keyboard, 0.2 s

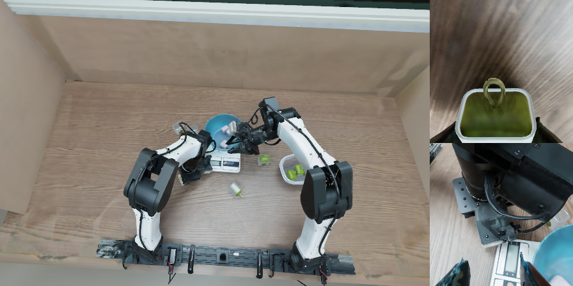R 51 734 362, -83 54 -13, -13 6 99, 33. L -126 901 307, -28 95 -14, 39 -2 -92, 45. Camera 928, 0 89 46, 100 0 0

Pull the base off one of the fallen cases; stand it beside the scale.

L> s1 x45
